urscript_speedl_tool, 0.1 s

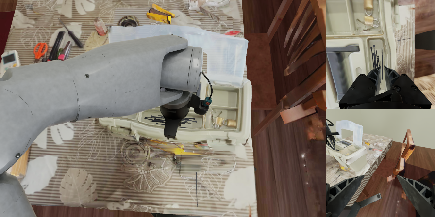R 408 592 86, -29 56 78, 93 -3 37, 78. L -18 678 200, -2 100 -9, -17 -9 -98, 7. Camera 859, -6 94 33, 100 6 0

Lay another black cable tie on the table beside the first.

speedl(in_tool([0.000, 0.000, 0.000, 0.00, 0.00, 0.00]), a=5) # right
rq_move(0) # right
speedl(in_tool([0.008, 0.001, 0.017, -0.05, -0.05, 0.00]), a=5) # left
rq_move(232) # left
